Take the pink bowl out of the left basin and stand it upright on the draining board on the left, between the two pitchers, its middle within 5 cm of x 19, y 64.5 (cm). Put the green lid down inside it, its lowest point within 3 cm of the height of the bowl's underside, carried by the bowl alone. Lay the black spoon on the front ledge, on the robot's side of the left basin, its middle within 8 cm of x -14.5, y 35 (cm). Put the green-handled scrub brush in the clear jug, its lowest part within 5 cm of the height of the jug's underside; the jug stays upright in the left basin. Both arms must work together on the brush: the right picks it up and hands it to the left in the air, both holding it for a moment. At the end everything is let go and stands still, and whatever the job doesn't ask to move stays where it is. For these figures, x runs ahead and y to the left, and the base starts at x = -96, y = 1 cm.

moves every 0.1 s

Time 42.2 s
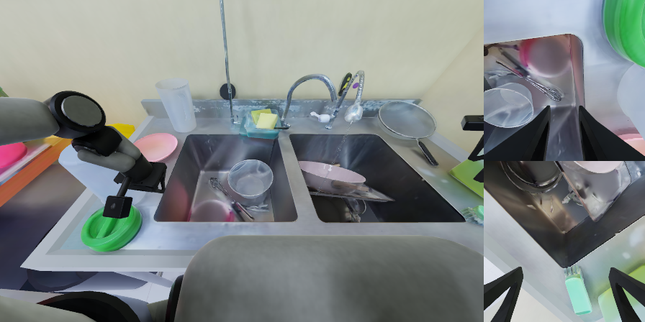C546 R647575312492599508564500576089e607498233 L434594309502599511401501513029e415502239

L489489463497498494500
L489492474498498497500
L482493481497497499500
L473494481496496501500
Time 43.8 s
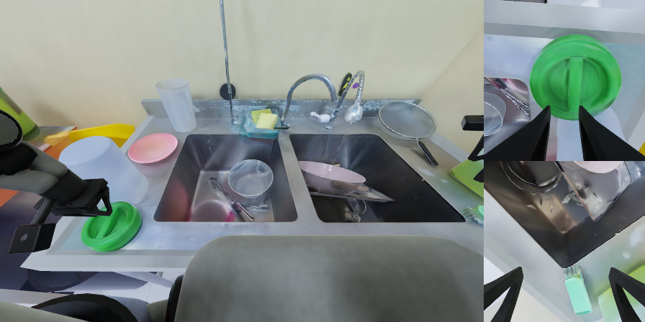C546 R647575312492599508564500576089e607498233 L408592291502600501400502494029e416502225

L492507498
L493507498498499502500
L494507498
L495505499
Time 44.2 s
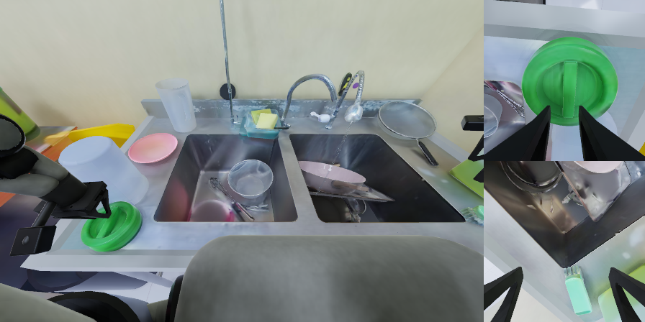C546 R647575312492599508564500576089e607498233 L406594291501600500400501493029e415502226

L496503499
L497501500
L497501500
L497501500
L497501500
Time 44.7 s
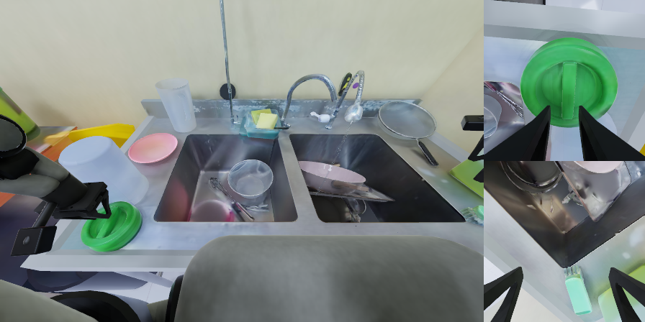C546 R647575312492599508564500576089e607498233 L406594291501600500400501493029e415502227

hold
L498501500
L498501500
L498500499
L497500499
L498500499
hold
L497509500
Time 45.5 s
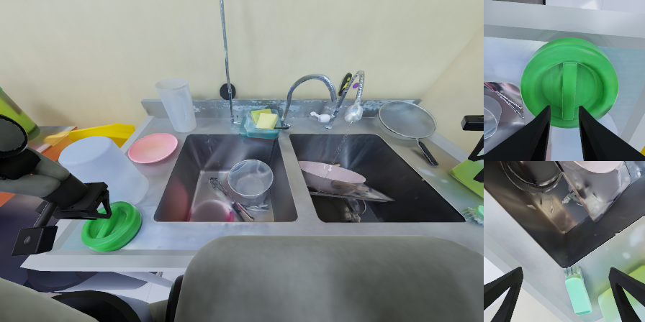C546 R647575312492599508564500576089e607498233 L406595291501600500400501493029e415502227

L497518500500501501500
L498523498
L498521499500502501500
L498516500
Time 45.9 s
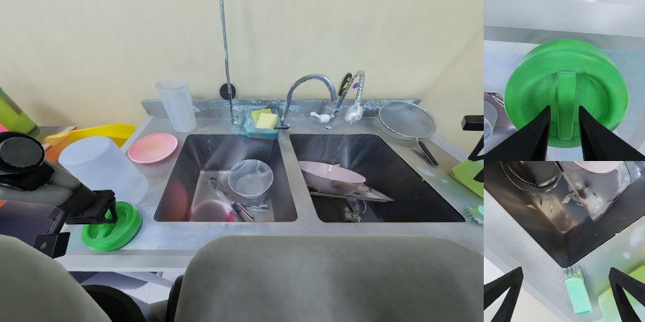C546 R647575312492599508564500576089e607498233 L405603291500600501400500494029e414503230

L499513499
L500506500499501500471
L499502499499501500471
L499500500500501500484
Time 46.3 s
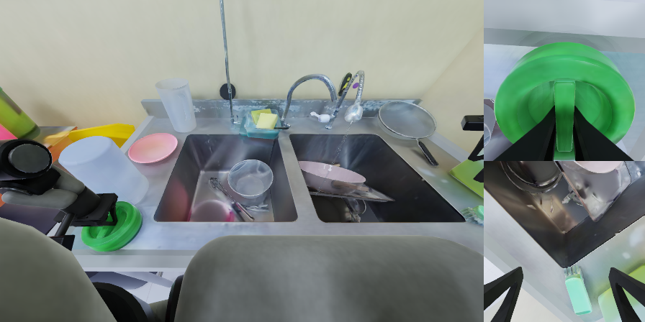C546 R647575312492599508564500576089e607498233 L405605291499600500400499495015e414504232

L500500499500501499486
L500499499500500499486
L500500499500500500486
L500489497
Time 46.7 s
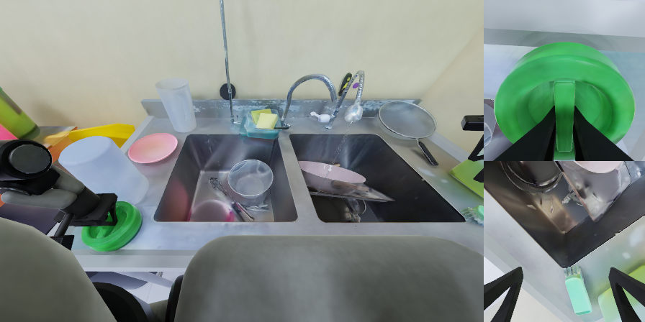C546 R647575312492599508564500576089e607498233 L405605291500600500400500496015e414504231

L501479496
L502466494
L501460493
L500471498
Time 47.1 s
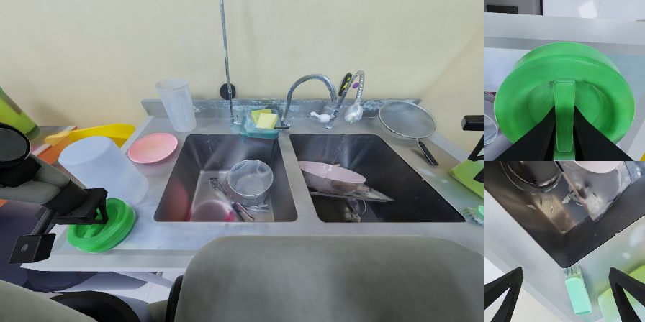C546 R647575312492599508564500576089e607498233 L405595289500600500400500496015e416502225

L501488499
L501497498
L501498498
L501498498
L501498498
L501498498
L500498498
L500498498
L501498498
L501498498
L501498498
L500498498
L500499498
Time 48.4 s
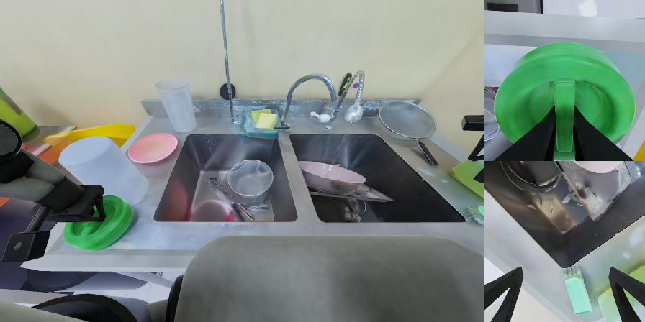C546 R647575312492599508564500576089e607498233 L406593289500600500400500496015e416502224

hold
hold
hold
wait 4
L515497503500498499490
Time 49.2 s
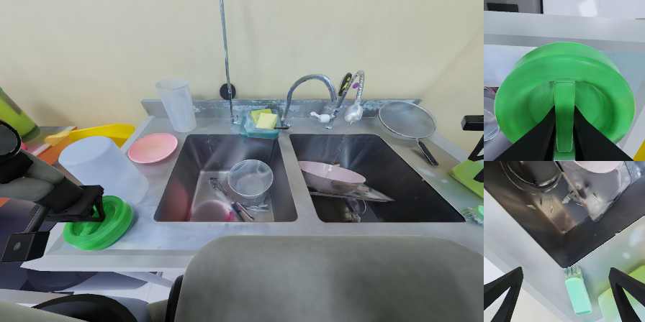C546 R647575312492599508564500576089e607498233 L406594289500600500400500495015e416502224

L530496507501496499490
L525497507
L521495509503497501490
L525495510503495502490
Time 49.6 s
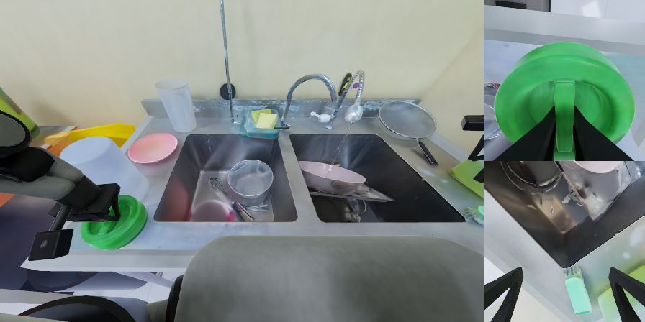C546 R647575312492599508564500576089e607498233 L417593289501600500400501491015e416502223

L537494511503495500490
L522495509503497501490
L521495509503497501490
L527495511503495501490
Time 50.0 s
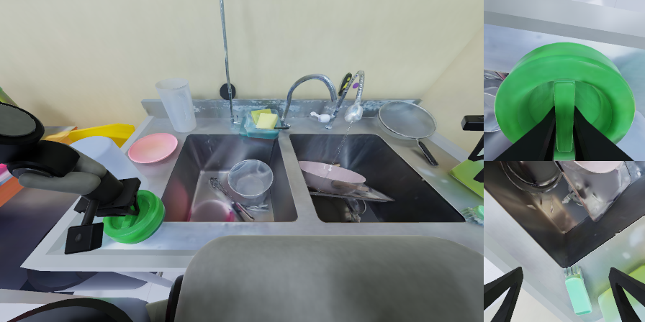C546 R647575312492599508564500576089e607498233 L429592292502600503401502486015e416502222

L537495511502495499490
L522497508502497500490
L520496512502495501490
L526495518502493501490
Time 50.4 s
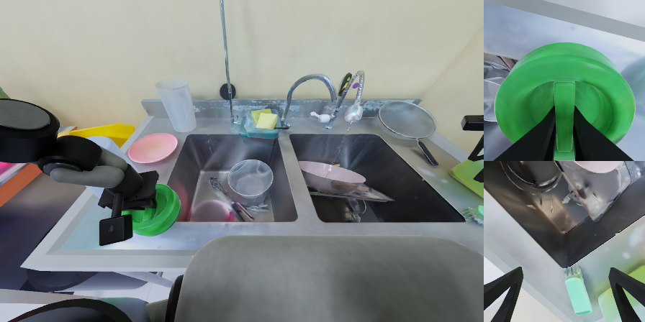C546 R647575312492599508564500576089e607498233 L439590296503600507403504478015e416502223

L535495520501493500490
L523497513500495500490
L514496519500493501490
L512495528500489501490
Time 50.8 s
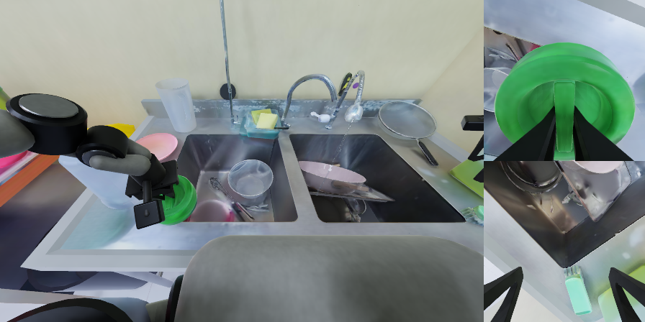C546 R647575312492599508564500576089e607498233 L448589304503600508405505468015e415502229

L517494535499488500490
L509498522499492501490
L502499523498492501490
L497497530497489500490
